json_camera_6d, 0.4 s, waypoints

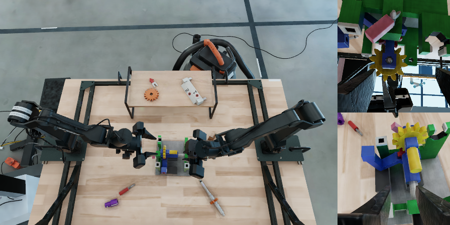R 70 181 903, -66 29 69, 15 -86 50, 26. L -60 143 924, 84 19 50, -10 -87 49, 65. Camera 1042, -2 -43 -90
{"right": {"position": [0.070, 0.181, 0.903], "rotation": [-0.733, -0.431, -0.526, 0.147, -0.855, 0.496], "gripper": 0.026}, "left": {"position": [-0.060, 0.143, 0.924], "rotation": [-0.529, 0.462, 0.712, -0.098, -0.866, 0.490], "gripper": 0.065}}

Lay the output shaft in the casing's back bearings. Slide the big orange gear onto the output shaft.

{"right": {"position": [0.112, 0.234, 0.901], "rotation": [-0.722, -0.601, -0.344, 0.351, -0.746, 0.566], "gripper": 0.027}, "left": {"position": [-0.064, 0.108, 0.931], "rotation": [-0.517, 0.604, 0.607, -0.341, -0.795, 0.501], "gripper": 0.065}}
